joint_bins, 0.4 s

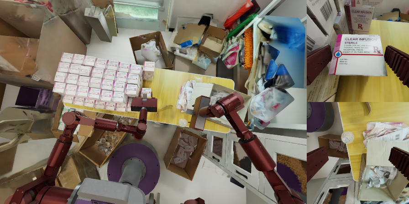R joints 76 60 -29 -78 122 89 -44, 494 -333 258, -1 0 -100, 99 -11 -1, 92. L joints -39 100 12 -82 -43 89 -105, 598 -32 115, 74 10 -66, 13 -99 0, 76. Camera 428 -113 1022, 13 2 -99, 16 -99 0

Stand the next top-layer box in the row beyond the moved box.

128 128 128 128 128 128 128 254 100 133 98 127 105 150 145 210
